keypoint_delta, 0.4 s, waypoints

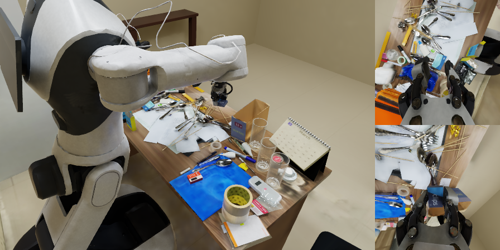R 141 626 990, 3 97 25, 57 -22 79, 36. L -234 572 1187, 58 74 -34, -51 1 -86, 35. Camera 784, 0 61 79, 100 0 0

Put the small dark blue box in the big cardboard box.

R601496472553495520546488493 L500500500498500496502500504
